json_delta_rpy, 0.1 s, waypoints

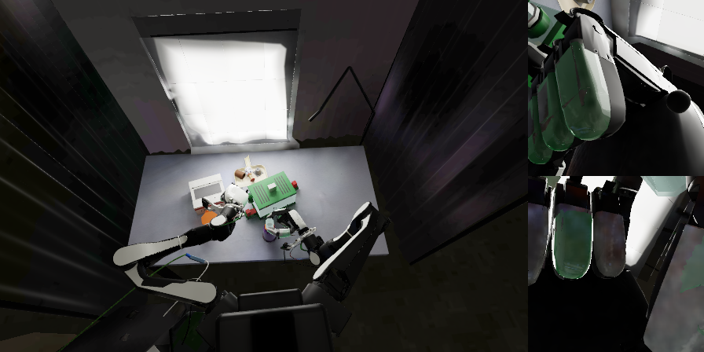R 299 -28 158, 5 88 47, -100 7 -2, 33, tips 47 100 70, 48 43 73, 23 73 8, 36 71 -7, 49 71 -22. L 353 123 212, -1 -8 -100, 93 -38 2, 48, tips 26 -110 77, 27 -35 81, 18 -73 13, 35 -70 1, 50 -70 -13. Camera -133 8 1280, 51 -2 -86, -9 -100 -2

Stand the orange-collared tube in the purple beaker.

{"right": {"position": {"x": -2.2, "y": -0.1, "z": -4.4}, "rotation": {"roll": 0.0, "pitch": 0.0, "yaw": -0.1}, "grip": 0.00, "thumb": {"thumb_x": 0.0, "thumb_y": 0.1, "thumb_z": 0.0}, "index": {"index_x": 0.0, "index_y": -0.1, "index_z": 0.0}, "little": {"little_x": -0.1, "little_y": 0.0, "little_z": -0.1}}, "left": {"position": {"x": 0.4, "y": 0.6, "z": -0.8}, "rotation": {"roll": -0.5, "pitch": -0.5, "yaw": 0.6}, "grip": 0.56, "thumb": {"thumb_x": 0.3, "thumb_y": 1.4, "thumb_z": -0.2}, "index": {"index_x": 0.1, "index_y": -1.0, "index_z": -0.2}, "middle": {"middle_x": 0.0, "middle_y": 0.0, "middle_z": -0.1}}}
